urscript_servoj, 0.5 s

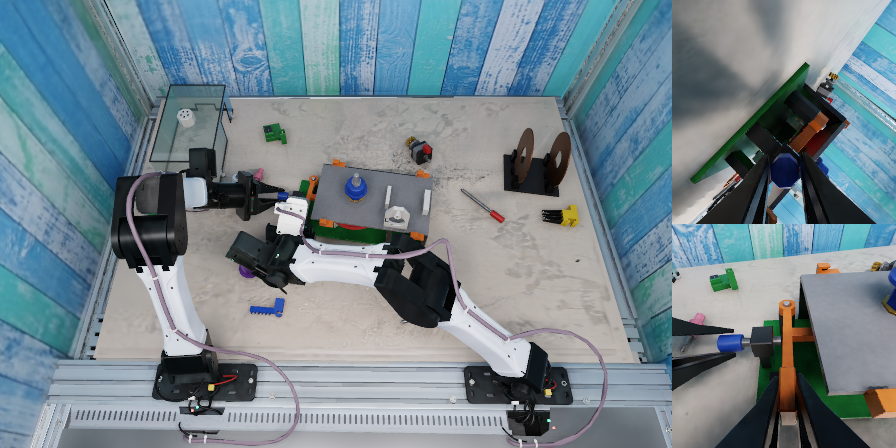R joints 69 142 111 -34 65 64, 335 131 75, 91 -17 -38, -19 -98 -2, 11. L joints 4 116 62 -8 61 -67, 409 190 51, 29 -86 -42, 68 -12 72, 21. Camera -177 29 949, 49 2 -87, 2 -100 -2
servoj([1.1958, 2.4712, 1.9329, -0.5944, 1.1395, 1.1114]) # right
rq_move(224) # right
servoj([0.0746, 2.0332, 1.0761, -0.1336, 1.0724, -1.1712]) # left
rq_move(195) # left

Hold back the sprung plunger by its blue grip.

servoj([1.1859, 2.4360, 1.8907, -0.5825, 1.0966, 1.0843]) # right
rq_move(197) # right
servoj([0.0637, 2.0215, 1.0641, -0.1224, 1.0528, -1.2144]) # left
rq_move(130) # left
